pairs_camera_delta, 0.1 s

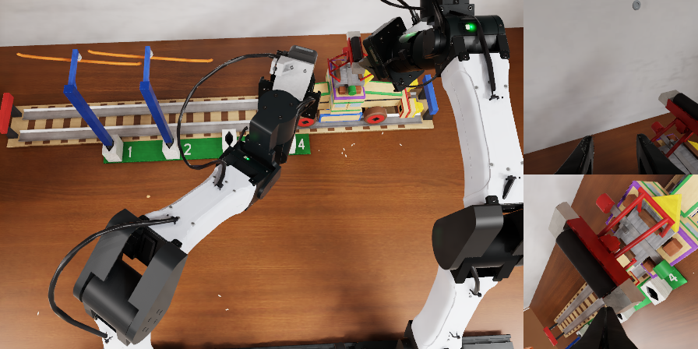R 184 -201 772, -40 -12 91, 52 78 34, 0. L 69 -197 760, 29 -86 43, 96 27 -11, 28. Camera 899, 0 -37 -93

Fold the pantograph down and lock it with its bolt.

R: rotation rx=+0.0 ry=-0.1 rz=-0.1 | L: position x=+27 y=+24 z=+41 rotation rx=-0.7 ry=-1.7 rz=+1.8 grip=-1
